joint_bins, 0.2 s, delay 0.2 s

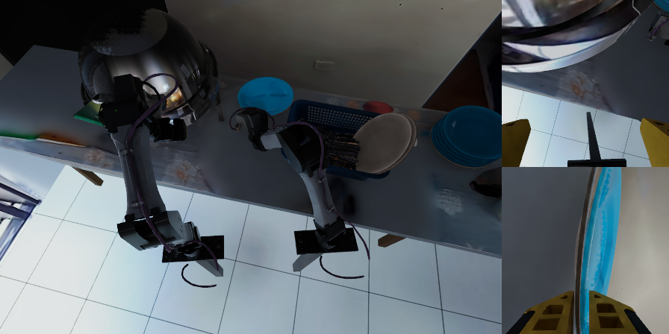R joints 29 130 75 23 36 -74, 532 -43 58, 89 -18 -42, 42 -2 91, 8. L joints 12 78 98 -84 7 11, 277 270 310, 45 -3 -89, -1 -100 2, 93. Camera -186 26 934, 47 -1 -88, -5 -100 -2

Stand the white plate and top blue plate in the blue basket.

128 128 128 129 127 128 0 128 128 128 128 128 128 255
